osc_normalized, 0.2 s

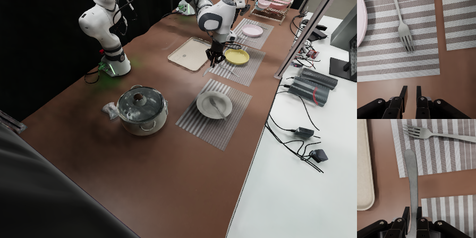R 580 -251 105, -3 -2 -100, 99 -13 -2, 14. L 494 321 78, 0 3 -100, -15 -99 -3, 18. Camera 825 -1094 762, -28 47 -84, 86 52 0

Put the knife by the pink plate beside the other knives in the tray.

[-0.105, 0.147, -0.001, 0.000, 0.008, 0.137, 1.00, 0.082, 0.136, -0.001, -0.006, -0.003, -0.007, 0.61]
